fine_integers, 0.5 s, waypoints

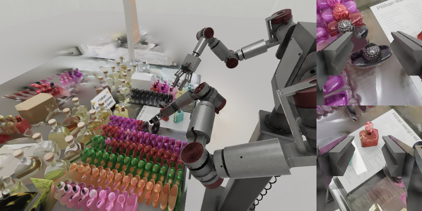R 491 -45 200, 27 59 -76, 91 -42 0, 36. L 525 188 123, 62 -16 -76, -26 -97 0, 48. Camera 229 789 715, 34 -72 -60, -91 -42 0
49064,-4467,19969,-22277,-14279,-8160,3600,52456,18768,12308,28485,-3715,10433,4756

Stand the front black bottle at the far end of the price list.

49078,-4467,19955,-22279,-14279,-8161,3808,52376,18805,10834,28554,-3628,10358,4674
